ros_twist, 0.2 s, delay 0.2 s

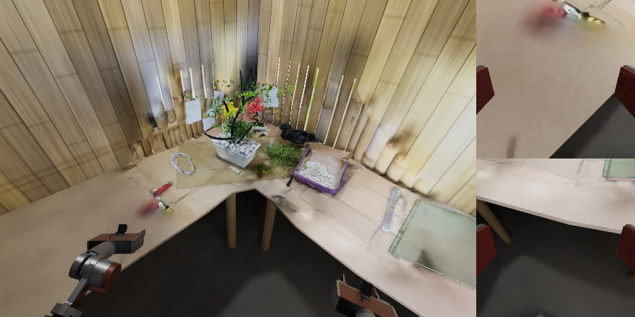R 340 -383 149, 70 -37 -61, -47 -88 0, 84. L 550 422 114, 73 1 -68, 1 -100 0, 84. Base. Camera 60 1 930, 76 0 -65, 0 -100 0

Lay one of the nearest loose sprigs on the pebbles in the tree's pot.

right_twist: {linear: {x: 0.000, y: 0.000, z: 0.000}, angular: {x: 0.00, y: 0.00, z: 0.00}}
right_gripper: {position: 0.084}
left_twist: {linear: {x: 0.000, y: 0.000, z: 0.000}, angular: {x: 0.00, y: 0.00, z: 0.00}}
left_gripper: {position: 0.084}
cmd_vel: {linear: {x: 0.049, y: 0.003}, angular: {z: 0.02}}
